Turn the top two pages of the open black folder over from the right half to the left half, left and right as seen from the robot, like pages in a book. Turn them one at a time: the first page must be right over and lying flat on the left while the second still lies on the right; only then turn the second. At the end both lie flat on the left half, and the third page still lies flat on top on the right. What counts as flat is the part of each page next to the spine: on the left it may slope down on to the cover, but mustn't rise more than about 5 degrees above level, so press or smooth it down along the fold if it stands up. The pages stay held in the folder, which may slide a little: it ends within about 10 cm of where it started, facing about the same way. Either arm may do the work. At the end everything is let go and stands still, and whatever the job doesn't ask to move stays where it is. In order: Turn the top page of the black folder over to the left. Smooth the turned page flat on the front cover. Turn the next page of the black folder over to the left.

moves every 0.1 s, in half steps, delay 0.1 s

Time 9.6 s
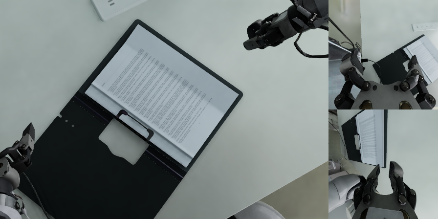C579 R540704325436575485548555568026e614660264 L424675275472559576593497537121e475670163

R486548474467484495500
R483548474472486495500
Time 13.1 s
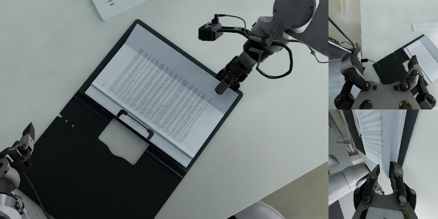C579 R528725304445566448539575553026e607646285 L424675275472559576593497537121e475670163

hold
hold
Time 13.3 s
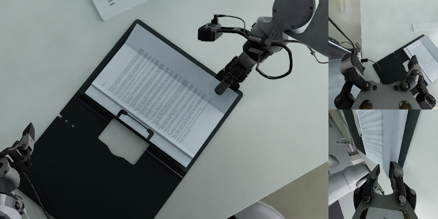C579 R528724304445566448539575553026e607646285 L424675275472559576593497537121e475670163

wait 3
R492492490500500500473
R486484481501500498473
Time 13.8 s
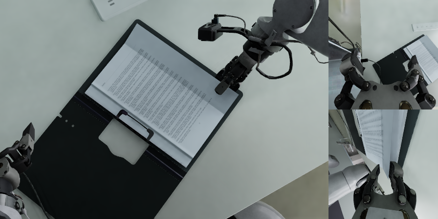C579 R528724304445566449540575553020e607645285 L424675275472559576593497537121e475670163

R483470474504498498486
R485462476507498497500
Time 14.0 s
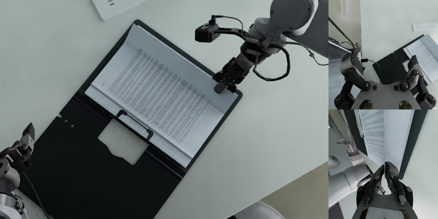C579 R526722302445567449541574554001e609645284 L424675275472559576593497537121e475670163

R485442476511500498500
R485428476514502497500
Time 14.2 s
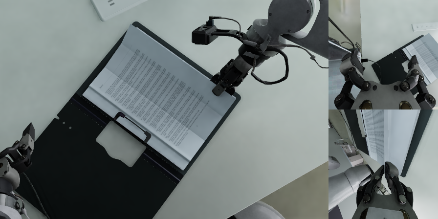C579 R524717300447569451542572556001e613643284 L424675275472559576593497537121e475670163

R478416468519504496500
R471410461523506494500
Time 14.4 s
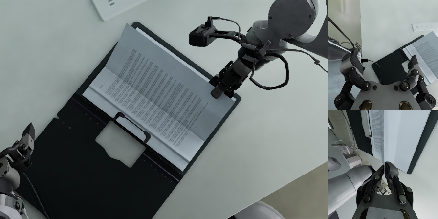C579 R523710297447573456545568558001e618639284 L424675275472559576593497537121e475670163

R456416444528504495500
R446430433529502493500
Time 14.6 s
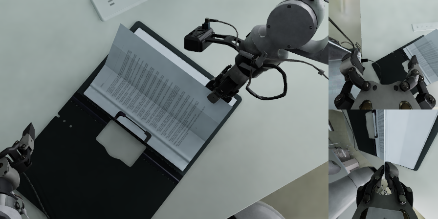C579 R519702293449578464549561563001e621636284 L424675275472559576593497537121e475670163

R448450431525500495500
R450466435518498498500
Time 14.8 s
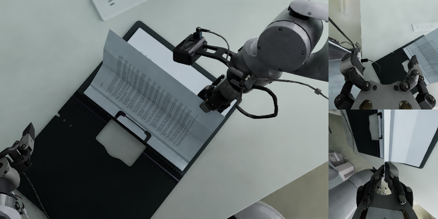C579 R514696287451583473552552567001e621635284 L424675275472559576593497537121e475670163

R452474439517498497500
R468482462510498499500
